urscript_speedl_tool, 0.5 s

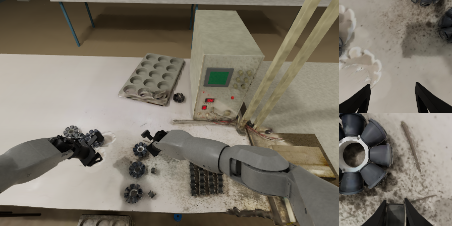R -85 864 457, -26 94 23, 66 0 75, 22. L -349 755 366, 25 93 28, 74 0 -68, 55. Base. Camera 861, 0 76 65, 100 0 0

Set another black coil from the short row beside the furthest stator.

speedl(in_tool([-0.010, -0.009, 0.009, 0.03, -0.01, 0.00]), a=5) # right
rq_move(63) # right
speedl(in_tool([0.000, 0.000, 0.000, 0.00, 0.00, 0.00]), a=5) # left
rq_move(98) # left
set_base([0.000, 0.000, 0.000])
